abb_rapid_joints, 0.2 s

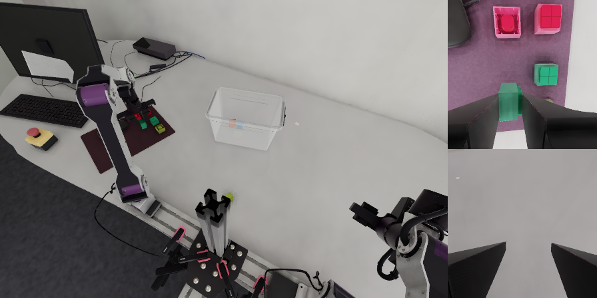R joints -10 49 41 -46 1 1, 228 -339 189, 56 -12 -82, -20 -98 1, 59. L joints 42 118 81 -53 0 -22, 280 546 54, 1 0 -100, 91 -42 1, 21. Camera -83 -64 716, 51 28 -82, 48 -88 0
T_ROB_R: MoveAbsJ [-10.0,48.7,41.1,-46.5,1.2,1.5], vmax, fine, tool0;
T_ROB_R: g_MoveTo 59.0;
T_ROB_L: MoveAbsJ [42.4,118.4,81.3,-52.7,0.4,-21.8], vmax, fine, tool0;
T_ROB_L: g_MoveTo 20.7;

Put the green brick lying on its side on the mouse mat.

T_ROB_R: g_MoveTo 59.9;
T_ROB_L: MoveAbsJ [44.2,124.8,85.4,-50.9,-0.2,-22.5], vmax, fine, tool0;
T_ROB_L: g_MoveTo 0.0;
